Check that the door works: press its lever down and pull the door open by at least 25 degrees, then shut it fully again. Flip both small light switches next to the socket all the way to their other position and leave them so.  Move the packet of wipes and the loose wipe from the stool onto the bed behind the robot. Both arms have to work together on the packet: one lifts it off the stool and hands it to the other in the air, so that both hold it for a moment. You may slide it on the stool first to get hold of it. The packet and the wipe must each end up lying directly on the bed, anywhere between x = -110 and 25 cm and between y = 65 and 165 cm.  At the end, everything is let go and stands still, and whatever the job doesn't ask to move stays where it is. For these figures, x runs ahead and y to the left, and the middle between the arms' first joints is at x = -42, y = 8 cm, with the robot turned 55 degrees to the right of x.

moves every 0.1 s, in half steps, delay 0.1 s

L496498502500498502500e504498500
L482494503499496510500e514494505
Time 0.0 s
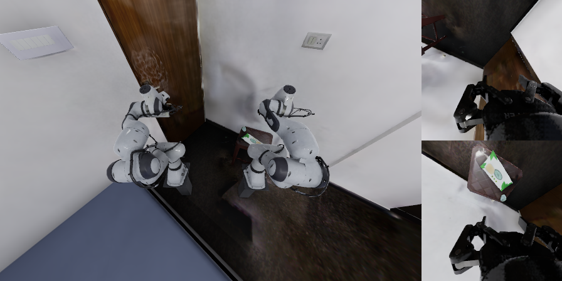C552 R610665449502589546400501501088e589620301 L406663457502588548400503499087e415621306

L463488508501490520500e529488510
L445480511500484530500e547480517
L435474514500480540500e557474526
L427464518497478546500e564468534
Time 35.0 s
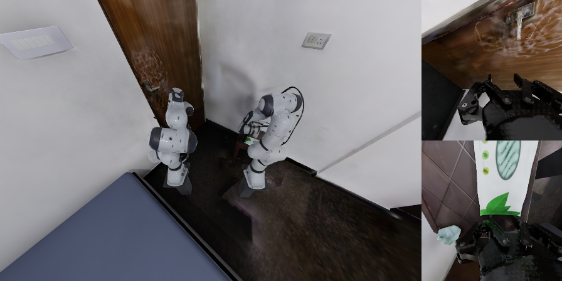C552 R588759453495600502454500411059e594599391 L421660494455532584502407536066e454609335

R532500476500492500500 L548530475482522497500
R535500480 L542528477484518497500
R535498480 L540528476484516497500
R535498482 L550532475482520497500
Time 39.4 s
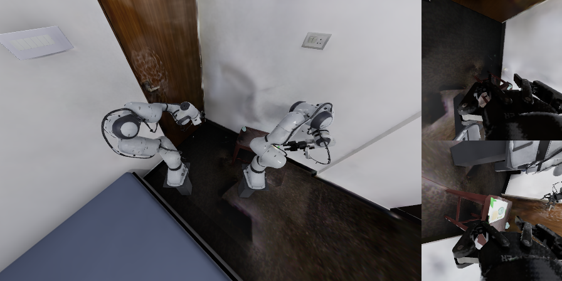C552 R671739414418553521447416504073e644617390 L479695462528584547543445571066e387601353

R512516497495508510500
R508518496496508508500 Le489504509
R508514496496508506500 Le489504509
R508510496498506506500
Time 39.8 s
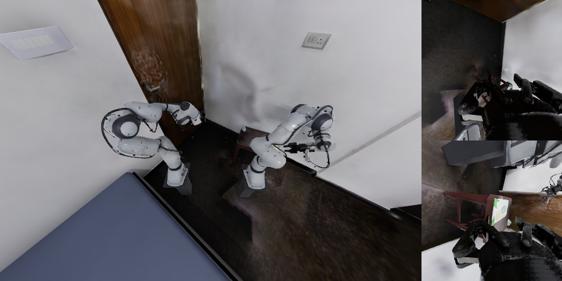C552 R673743414416549526452413511073e649622390 L479695462529584547543445571066e387601354

R508510496498506506500
R508514498498506508500
R506512496498506506500
R506504498
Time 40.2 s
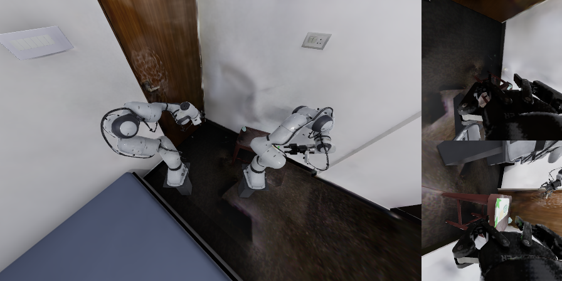C552 R674745413416546529457411514073e652625391 L479695462529584547543445572066e386602354

hold
hold
hold
hold
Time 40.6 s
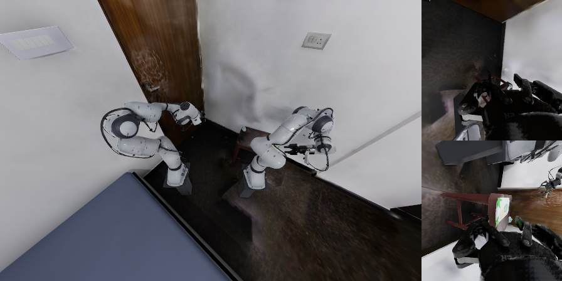C552 R674745413416545529457411515073e653627391 L479695462529584547543445571066e386602354

hold
R479512509505498516500
R461528518510498531500
R454546525514500539492
R458546525514502537492
R454524525514500535484
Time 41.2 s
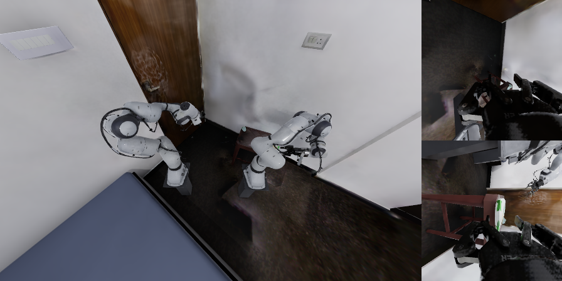C552 R666751417408524531478403508068e660638392 L479695462529584547543445571066e386602354

R446518525512500533491
R461514518507500518484
R481508509502500504492
R502494502500500496460
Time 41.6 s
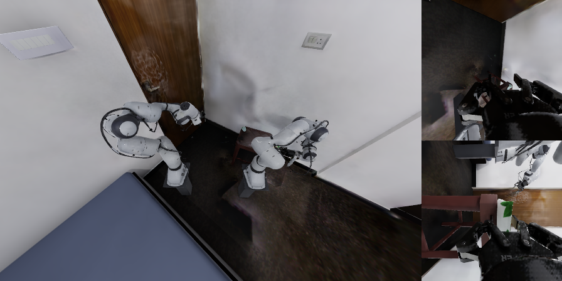C552 R656755421405504532496400502051e665649393 L479695462529584547543445571066e386602354

R500494502500500498460
R496504498500500500460
R496506498500500500464
R498500500500500500473
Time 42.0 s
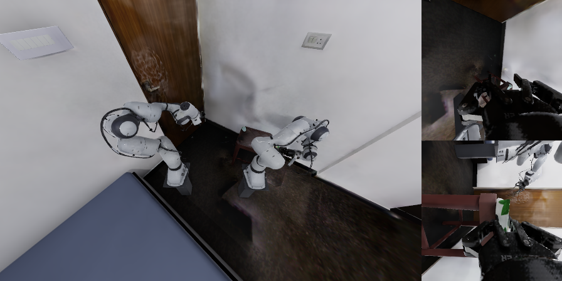C552 R656754421406505533495400502026e665648393 L479695462529584547543445571066e386602354

R498498500500500500476
R498498500500500500476
R500498500500500500476
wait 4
R500488500
R500476500
R490448503
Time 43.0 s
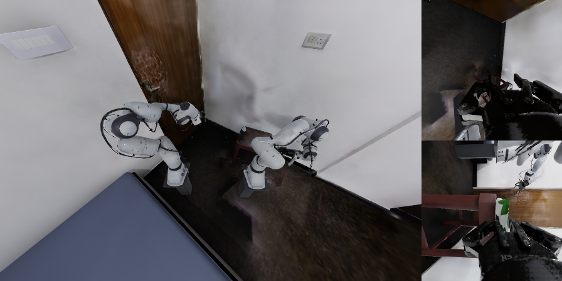C552 R656753421406505533495400501024e664646393 L479695462529584547543445571066e386602354

R481430509
R471414510
R469412512
R469414510
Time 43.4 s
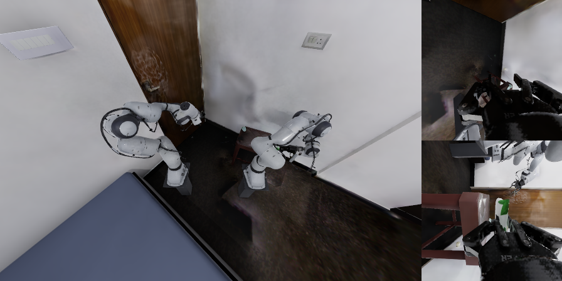C552 R653738423406505533495400501024e658634392 L479695462529584547543445571066e386602354

R469416510
R484452505
R494486502
R502512498
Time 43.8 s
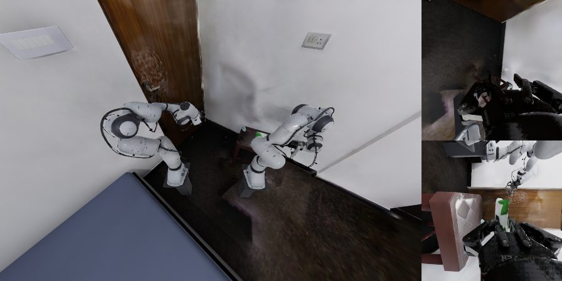C552 R648724425406506532494400502024e650622389 L479695462529584547543445571066e386602354

R500508500
R504500502
hold
hold
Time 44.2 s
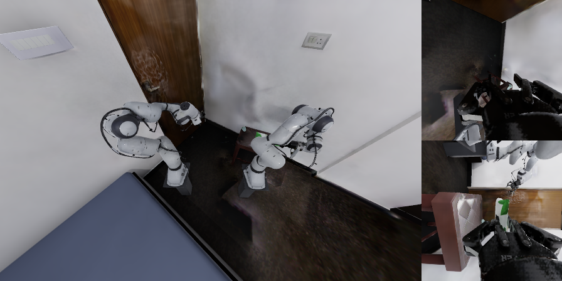C552 R648725425406506532495400502024e650623389 L479695462529584547543445571066e386602354

hold
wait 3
R496502508e500502504
R486500529500500502490e495500510
R468496558500500504490e487496519
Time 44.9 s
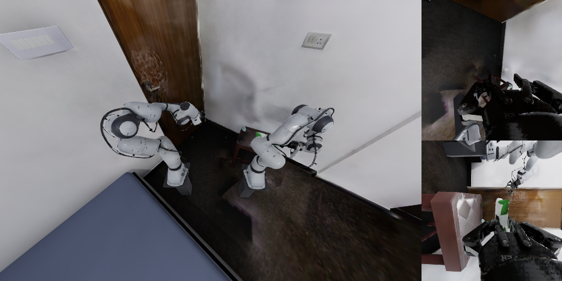C552 R648724426406505533495400502024e650623390 L479695462529584547543445571066e386602354

R449492587500502504490e476492531
R429488608498502506490e466486536
R412482621496504508490e456482537
R394478630495504510490e451482541
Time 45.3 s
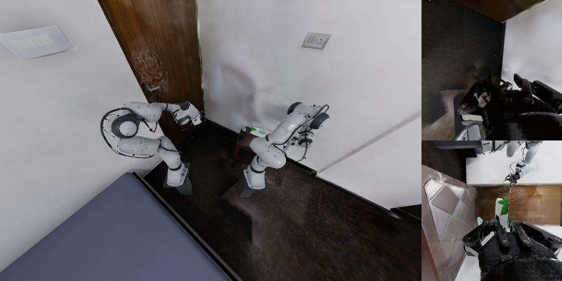C552 R634722448406500534501400503024e644621397 L479695462529584547543445571066e386602354

R374476630493504514490e443482543
R352472625489502515490e435480540
R339470616483504517490e428478538
R325470601479504517490e422474531
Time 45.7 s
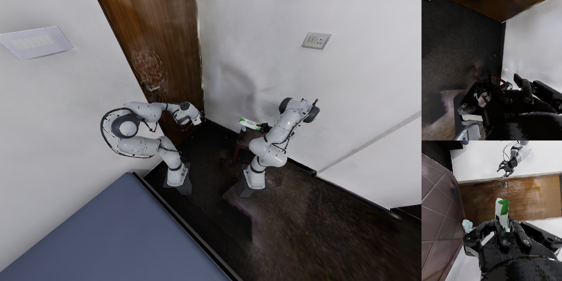C552 R608717472407492535512401509024e633618405 L479695462529584547543445571066e386602354

R317470581477504519490e420476525
R312476561473502520490e419478519
R311482536469502520490e417478513
R315488515467500516490e418478503
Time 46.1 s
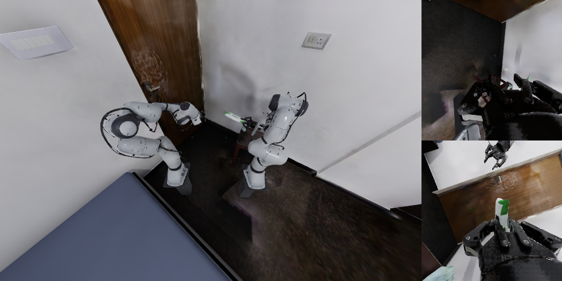C552 R569711487409485538527408528024e617614410 L479695462529584547543445571066e386602354

R322492493465500514490e420476493
R335498474463500512490e425476487
R352506459463500510490e431480484
R369510448465500508490e437482480
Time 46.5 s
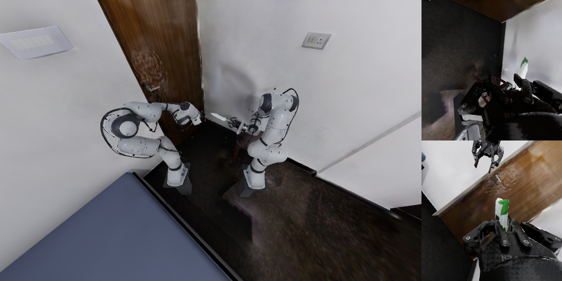C552 R532710484410485541536422551024e601610410 L479695462529584547543445571066e386602354

R387512443468500506490e443484478
R408516438472500504490e451486477
R427514443476498503490e461488478
R447512453480498501490e471490480
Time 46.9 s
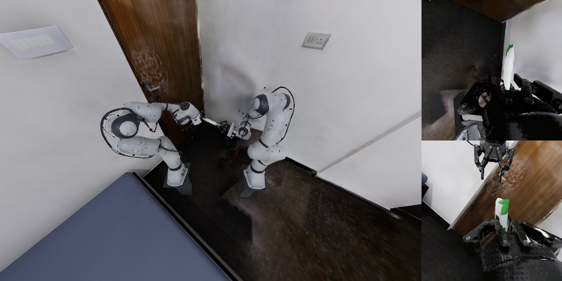C552 R509714471410491542539438568024e590607407 L479695462529584547543445571066e386602354

R464510466486500499490e481490483
R479504479492500500490e489494487
R493500492e494496494
R502500500
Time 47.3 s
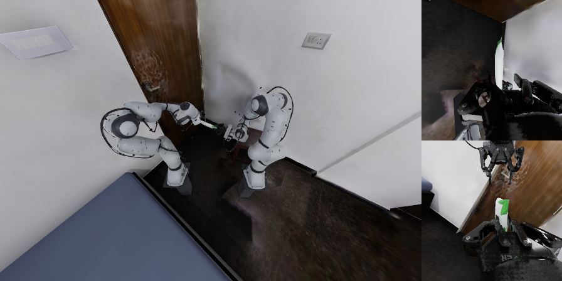C552 R502715465410494543539445574024e586606404 L479695462529584547543445571066e386602354

hold
hold
hold
hold
hold
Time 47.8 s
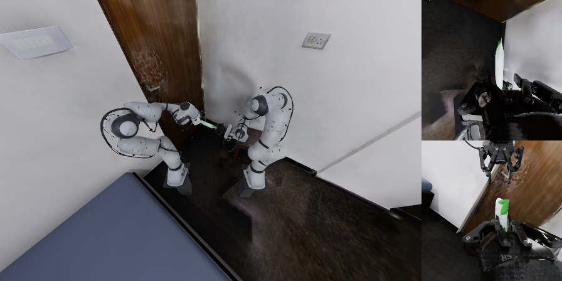C552 R502715465410494543539445574024e586606404 L479695462529584547543445571066e386602355

hold
hold
L509524515
L518548529
L525566542
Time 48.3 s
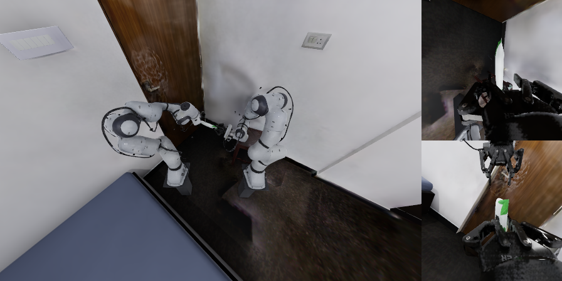C552 R502715465410494542538445574024e586606404 L480698463528584547543445572066e388600357

L516536527
L512530525502500500489
L512540527502498500489
L522566535500500500491
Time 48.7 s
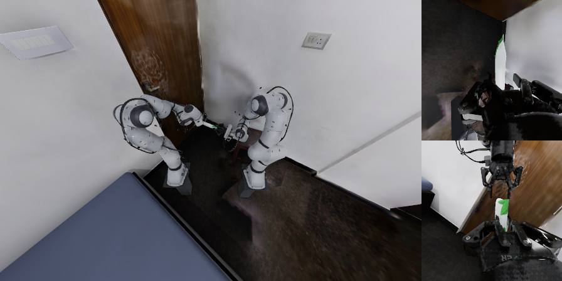C552 R502715465410494542538445574024e586606404 L483707469528584547543445572058e403595367

L522546525
L509516515502500498494
L498504506502498500494
L500508502500500500460
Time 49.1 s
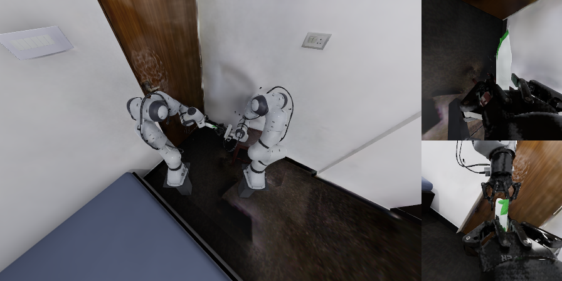C552 R502715465410494542538445574024e586606404 L486715474528583547543445571051e417594377

L506506502500500500460
L502500502500500498460
L498500502500500500464
L498502500500500500474
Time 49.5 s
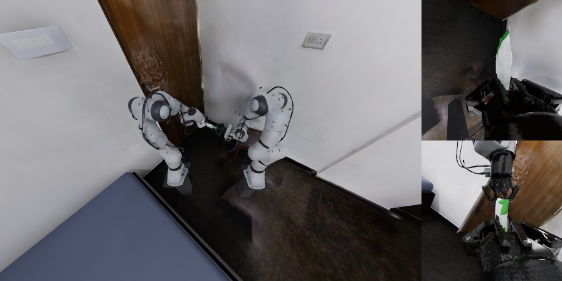C552 R502715465410494542538445574024e586606404 L486715474528583547543445571023e418594377

L498502500500500500479
L498500500500500500480
L500500500500500500481
hold
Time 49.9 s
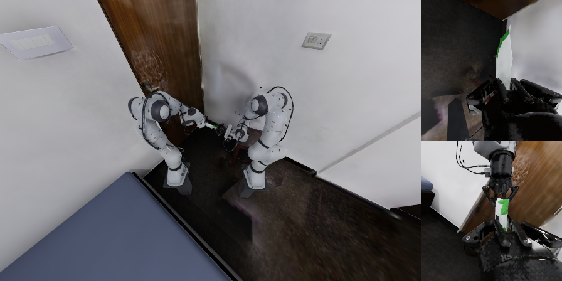C552 R502715465410494542538445574024e586606404 L486716474528583547543445571019e418594377

hold
hold
hold
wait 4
R500498500500502500524
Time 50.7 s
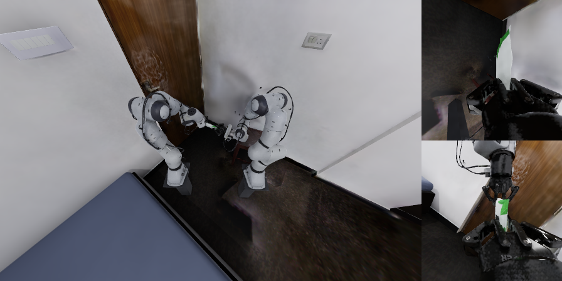C552 R502715465410494542538445574024e586606404 L486716474528583547543445571019e418594377

R500498500500500500524
R500498502500500500524
R500504500500500498517
R498506498500500498509
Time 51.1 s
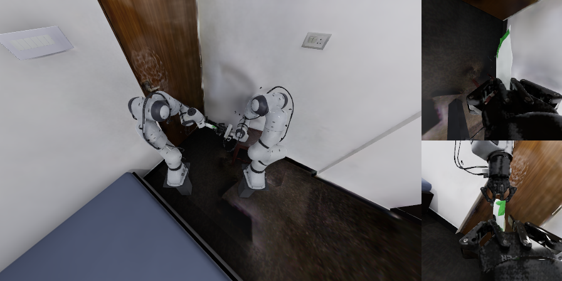C552 R502715466410493543539445574043e586606404 L486716474528584547543445572019e418594377

R496506496 L504496502
R498504498
hold
hold
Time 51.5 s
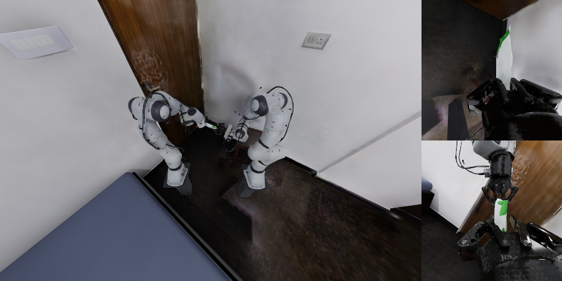C552 R502715465410494543539445574048e586606404 L486716474528583547543445571019e418594377

hold
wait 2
R527500488500500500539
R552502475500500500539
R564500470500498500537
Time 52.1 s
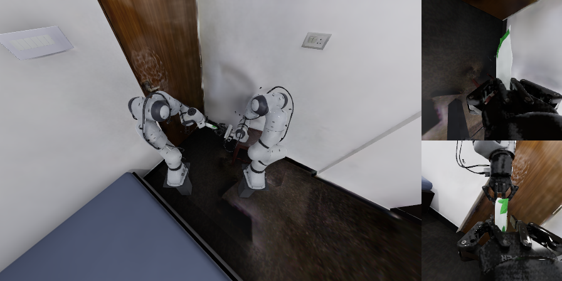C552 R505716464410495543539444574054e586606404 L486716474528583547543445571019e418594377

R546496477500498500529
R525486484500498500520
R519480485500498500511
R521478487
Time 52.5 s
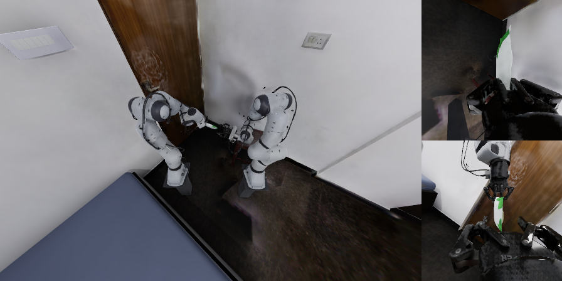C552 R513715460410495543538444574086e590604401 L486716474528583547543445571019e418594377

R519482491
R513488491
R510488493
R512488493
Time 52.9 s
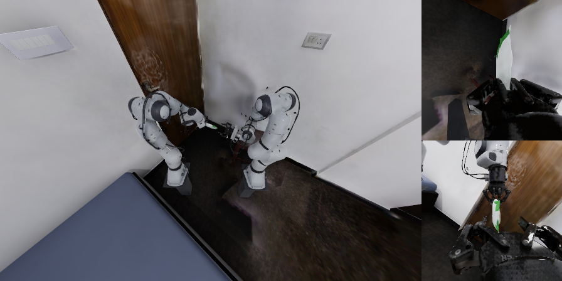C552 R516712458410495543538444574088e590601396 L486716474528583547543445571019e418594377

R512488493
R513488491
R508492495
R504496496
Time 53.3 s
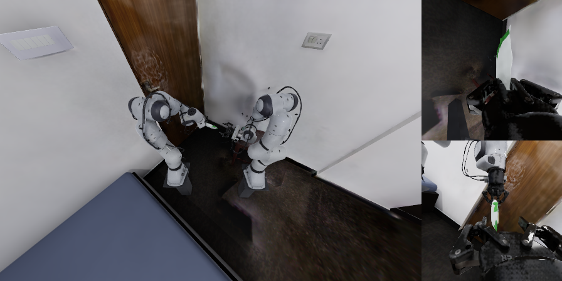C552 R518710458410495543538444574088e591600393 L486716474528583547543445571019e418594377

hold
hold
hold
hold
hold
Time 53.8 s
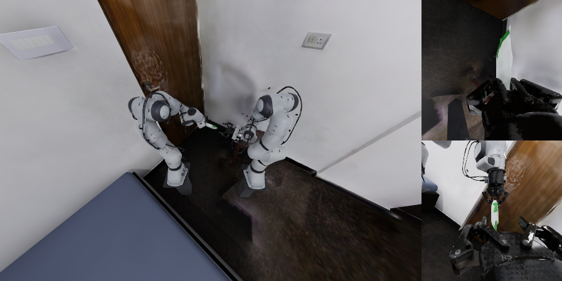C552 R519710457410495542538444574088e591600393 L486716474528583547543445571019e418594377

L496502502e498500500
L486504505498496500490e498500500
L471508510498492502490e498500502
L457512513498490504490e498500500
L445514517498486504490e498500502
L433518522496482504490e500500502
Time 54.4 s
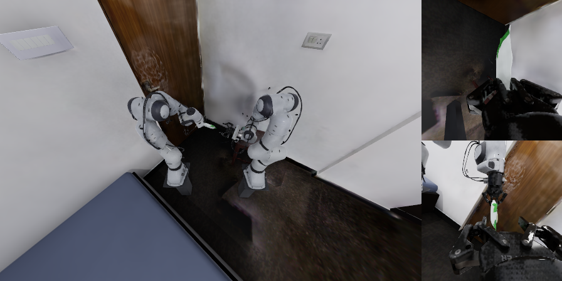C552 R519710457410495542538444574088e591600393 L478718477523585548538447576019e418594378

L421522519496478506490e500500504
L407524520496474506490e500500504
L395526518496472506490e498500504
L385528515496470506490e498500506
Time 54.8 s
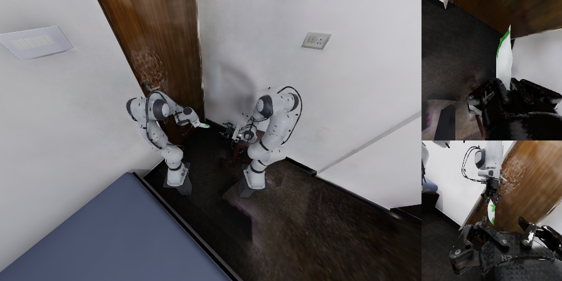C552 R519710457410495542538444574088e591600393 L459722481511587548524451584019e417594378

L375530508496466506490e496502506
L366530502496464508490e496500506
L358530495494462508490e494502506
L351532485494460508490e494502508
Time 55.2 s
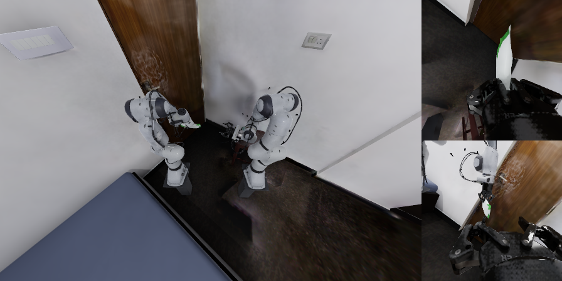C552 R519710457410495542538444574088e591600393 L434728482496589546505455589019e416594379

L345532472496458508490e490502507
L342532460496456508490e488502505
L341530450496454508490e486502505
L340530436496452508490e486502505
